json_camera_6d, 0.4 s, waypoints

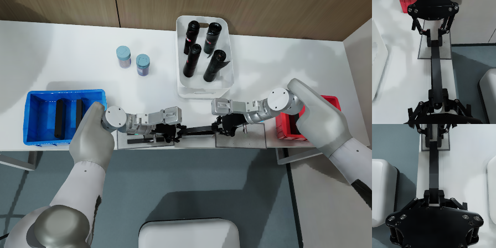R 104 11 834, -63 27 73, -8 -96 28, 15. L -12 21 835, 76 11 64, 10 95 -28, 15. Camera 875, 15 -29 -94
{"right": {"position": [0.104, 0.011, 0.834], "rotation": [-0.775, -0.119, -0.620, -0.078, -0.956, 0.281], "gripper": 0.015}, "left": {"position": [-0.012, 0.021, 0.835], "rotation": [0.641, -0.277, -0.716, 0.096, 0.954, -0.284], "gripper": 0.015}}

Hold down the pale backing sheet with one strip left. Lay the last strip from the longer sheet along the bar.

{"right": {"position": [0.098, 0.022, 0.870], "rotation": [-0.825, -0.095, -0.557, -0.080, -0.956, 0.282], "gripper": 0.010}, "left": {"position": [-0.015, 0.025, 0.854], "rotation": [0.756, -0.244, -0.608, 0.076, 0.954, -0.289], "gripper": 0.011}}
